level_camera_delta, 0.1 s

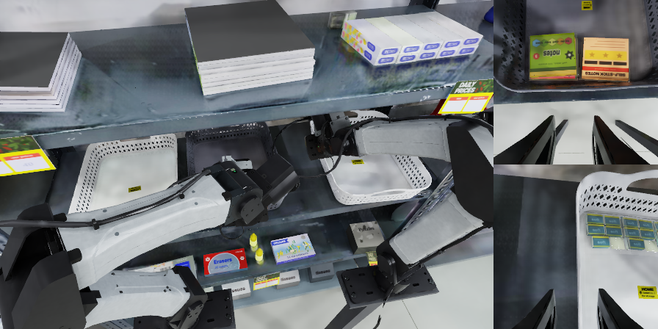R 213 564 581, 7 71 70, 97 -20 11, 35. L -20 538 351, -11 83 55, 99 2 15, 33. Camera 662, 0 74 67, 100 0 0

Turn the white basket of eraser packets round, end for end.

R511539512495499498495 L500500500500500500501
